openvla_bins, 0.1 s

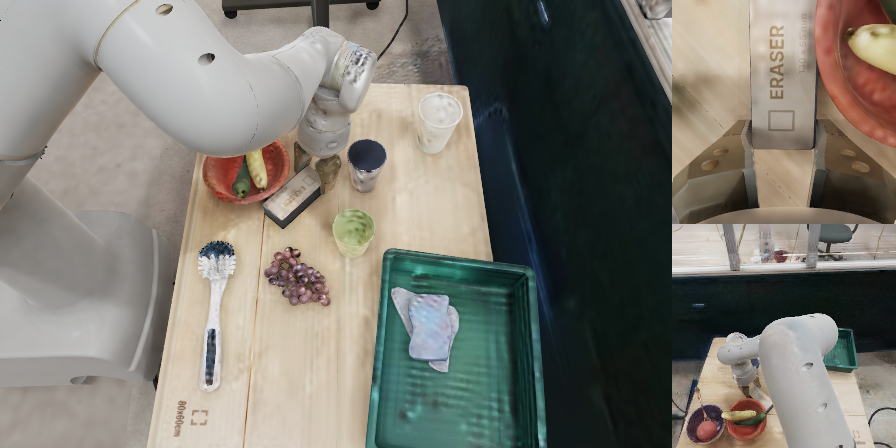R -44 -92 974, -15 58 80, -74 -60 30, 54. Camera 853, 0 -45 -89

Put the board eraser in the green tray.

130 130 117 128 128 128 25
